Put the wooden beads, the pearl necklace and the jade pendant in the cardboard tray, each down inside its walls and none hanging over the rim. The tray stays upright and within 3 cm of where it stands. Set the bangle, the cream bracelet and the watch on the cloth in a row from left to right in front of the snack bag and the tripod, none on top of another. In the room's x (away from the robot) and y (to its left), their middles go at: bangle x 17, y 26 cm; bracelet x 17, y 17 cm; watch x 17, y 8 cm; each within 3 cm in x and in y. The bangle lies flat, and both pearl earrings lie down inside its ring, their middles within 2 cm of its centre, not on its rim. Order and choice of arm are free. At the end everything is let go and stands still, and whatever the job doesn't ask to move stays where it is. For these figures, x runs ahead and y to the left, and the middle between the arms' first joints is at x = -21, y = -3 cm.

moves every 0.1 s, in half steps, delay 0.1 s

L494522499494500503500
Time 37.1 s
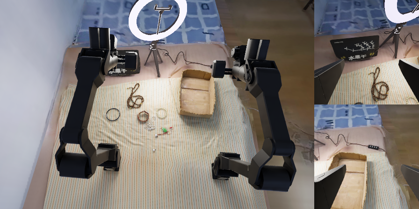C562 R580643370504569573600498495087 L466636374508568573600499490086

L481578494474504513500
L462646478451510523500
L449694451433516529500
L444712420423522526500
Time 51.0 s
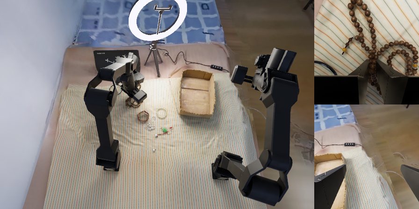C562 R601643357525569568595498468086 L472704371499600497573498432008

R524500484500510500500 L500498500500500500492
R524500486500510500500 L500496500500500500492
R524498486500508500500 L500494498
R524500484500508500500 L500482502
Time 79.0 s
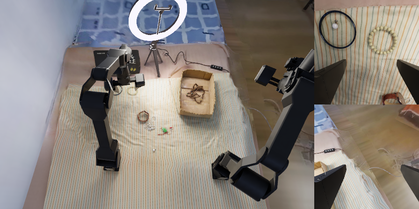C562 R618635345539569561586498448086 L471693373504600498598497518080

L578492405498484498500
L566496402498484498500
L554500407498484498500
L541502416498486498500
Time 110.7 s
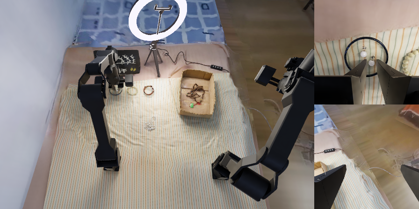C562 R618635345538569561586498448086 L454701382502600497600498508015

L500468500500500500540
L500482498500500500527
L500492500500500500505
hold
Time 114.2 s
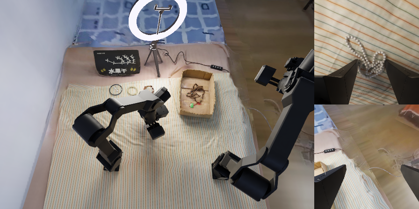C562 R618635345538569561586498448086 L496703330498600497545498411035

hold
L500500500500500500488
L500500500
L500500500500500500490
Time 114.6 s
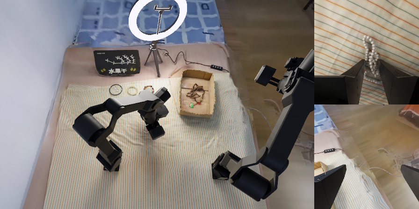C562 R618635345538569561586498448086 L496704330498600497545498411020

L500500498500500500493
L500500500500500500490
L500502500500500500491
L500500500500500500485
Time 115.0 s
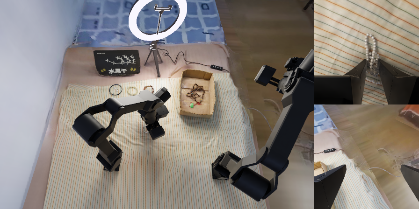C562 R618635345538569561586498448086 L496704330498600497545498411015

L500500500500500502485
L500500500500500500485
hold
L500498500
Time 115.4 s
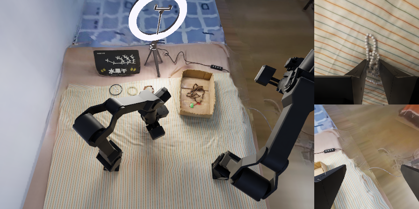C562 R618635345538569561586498448086 L496704329498600497545498411015

L500494500
L500482500
L498474500
L500468502
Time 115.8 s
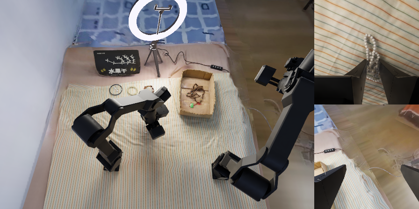C562 R618635345538569561586498448086 L496702329498600497545498411015

L500468500
L500470500
L500470498
L500468500
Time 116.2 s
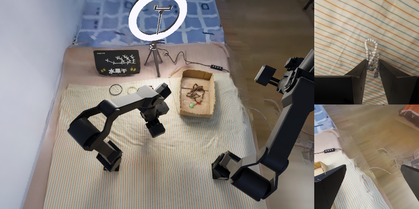C562 R618635345538569561586498448086 L496696330498600497545498411015

L500468500
L500468500
L500468500
L500482500
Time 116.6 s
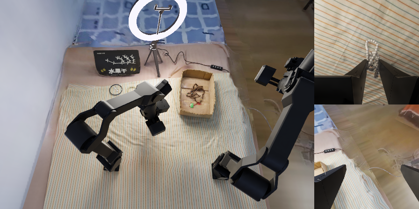C562 R618635345538569561586498448086 L496690329498600497545498411015

L500494500
hold
hold
hold
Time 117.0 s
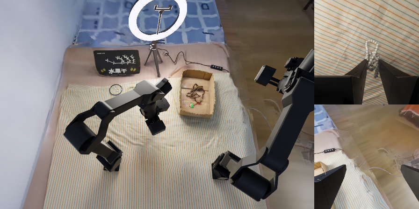C562 R618635345538569561586498448086 L496688329498600497545498411015

hold
hold
hold
hold
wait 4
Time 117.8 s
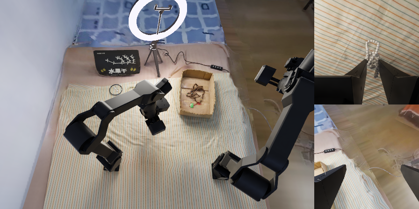C562 R618635345538569561586498448086 L496688329498600497545498411015

hold
hold
hold
L506496505
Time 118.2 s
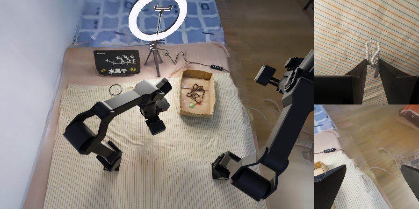C562 R618635345538569561586498448086 L496688329498600497545498411015

L515490512502502500490
L530478523504502498490
L547468533505504494490
L560462540507506493490
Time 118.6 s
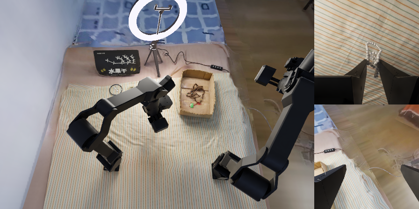C562 R618635345538569561586498448086 L500685333499600499544499410015

L572456548507506493490
L581452549509506493490
L587450549509508491490
L592450548509508489490
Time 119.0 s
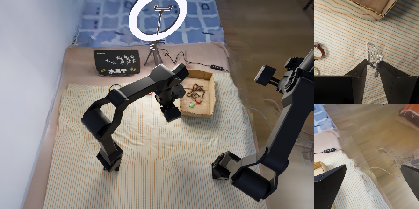C562 R618635345538569561586498448086 L517676343505600505539502408015

L596452544509508489490
L597454538509508489490
L593458534509508489490
L588462527507508489490
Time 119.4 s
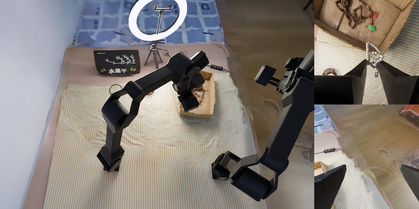C562 R618635345538569561586498448086 L533669351513599510535505406015

L580470520507508491490
L573474513507508491490
L561478508507506493490
L550484507505504494490
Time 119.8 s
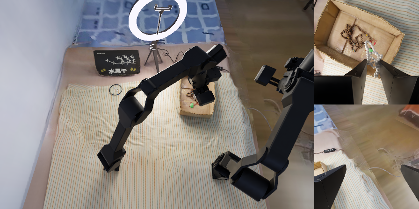C562 R618635345538569561586498448086 L549664354520597514530508405015

L536488504503504494490
L520494502
L508498503
hold
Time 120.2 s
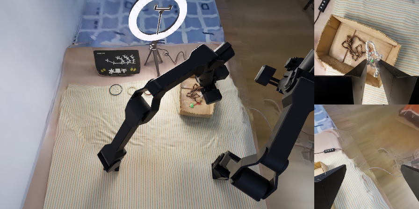C562 R618635345538569561586498448086 L555662355523596515529509405015

hold
hold
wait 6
L508546503495500506490
L513646509486500521490
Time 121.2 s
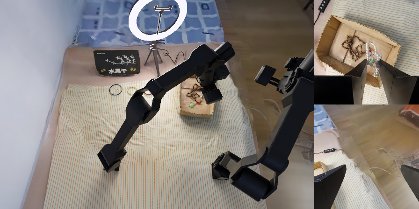C562 R618635345539569561586498448086 L555663356522596515529508405015

L506730505479500532490
L492704495481500528490
L492596495493500513490
L502516500
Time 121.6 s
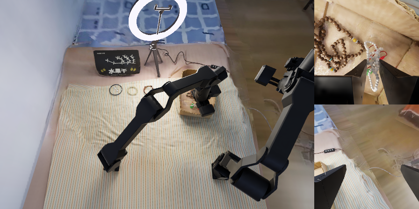C562 R618635345539569561586498448086 L555699356505600503528501404014

hold
hold
hold
hold
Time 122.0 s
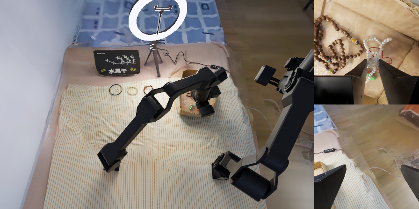C562 R618635345539569561586498448086 L555698355505600503527502404014

hold
hold
L500498500500500500516
L500496500500500500516
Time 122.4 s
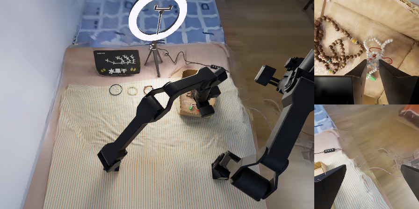C562 R618635345539569561586498448086 L555698356505600504527502404015

L500494500500500500515
L498490502
L498480500
L498472500
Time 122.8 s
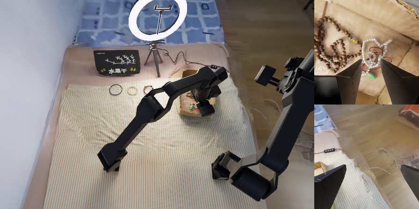C562 R618635345539569561586498448086 L555696356505600504527502404029

L498470500
L498470500
L494472497
L491472493
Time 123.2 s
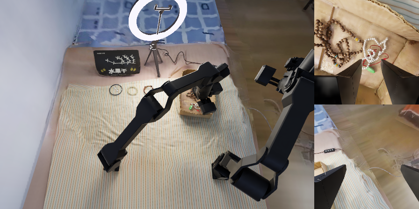C562 R618635345539569561586498448086 L555691355506600504527502404029

L489474493498500500540
L487474493498500500540
L489472493500500500540
L489474493500500500520
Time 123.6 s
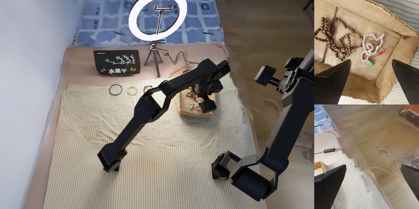C562 R618635345539569561586498448086 L553684354506600503528502404079

L489474493500500500506
L489476491
L489474493
L489474493
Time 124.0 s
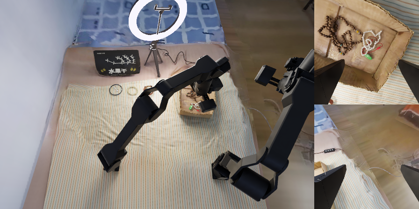C562 R618635345538569561586498448086 L551679353506600504528502404085

L492484495
L496494500
hold
hold
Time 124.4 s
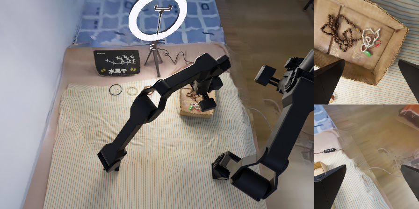C562 R618635345538569561586498448086 L550677352506600504528502404085

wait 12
L494496503500498500500
L474484517502490496500
L446470537503480494500
L418454550505470490500
L392446555507462489500
L370440553510454485500
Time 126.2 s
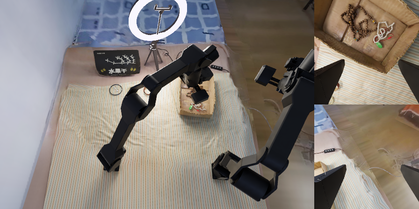C562 R618635345538569561586498448086 L538670360510599508542503409085

L351440545510450485500
L336444531512446483500
L330452515514444483500
L333460497516442484500
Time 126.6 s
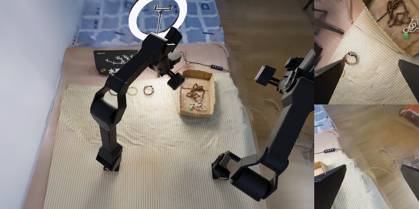C562 R618635345539569561586498448086 L509658368515597520571503430085

L341470478516444486500
L353482465516446486500
L368492456515448487500
L388500452515454489500
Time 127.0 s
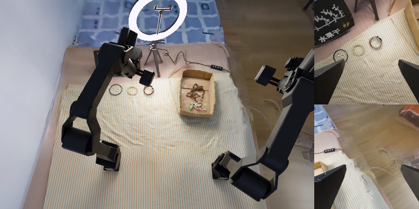C562 R618635345539569561586498448086 L479652363513592537593502463085

L408504454515460491500
L430508461513468493500
L451508469509476495500
L474508481504486496500
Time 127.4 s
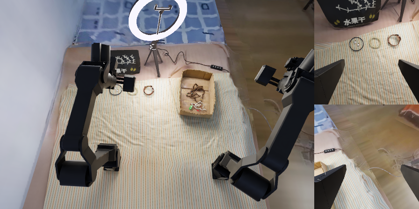C562 R618635345539569561586498448086 L462653355507587548599499489085

L491502493502494498500
hold
hold
hold
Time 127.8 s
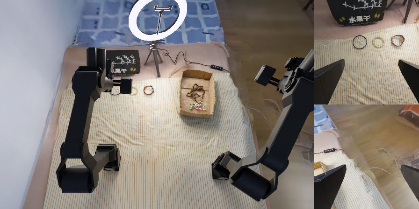C562 R618635345539569561586498448086 L460653354505586550600498493085

hold
hold
hold
hold
